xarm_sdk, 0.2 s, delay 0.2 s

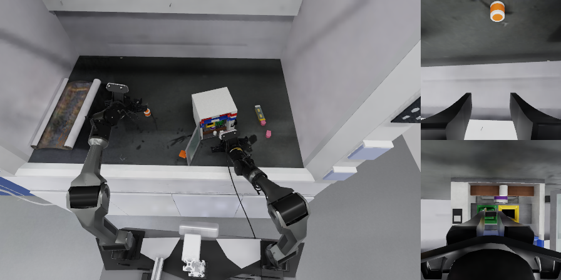R 453 -76 71, 85 34 -41, -37 93 -1, 18. L 522 309 202, 84 -11 -53, 12 99 0, 46. Camera -86 -37 940, 51 2 -86, 6 -100 1
right.set_servo_cartesian([453.4, -75.9, 70.6, -178.6, 65.8, -156.8])
right.set_gripper_position(175)
left.set_servo_cartesian([522.1, 309.0, 201.7, -179.7, 57.9, 173.1])
left.set_gripper_position(454)

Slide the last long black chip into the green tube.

right.set_servo_cartesian([465.1, -76.6, 75.6, -181.5, 68.2, -161.4])
right.set_gripper_position(0)
left.set_servo_cartesian([522.1, 308.9, 201.7, -179.6, 57.9, 173.2])
left.set_gripper_position(456)
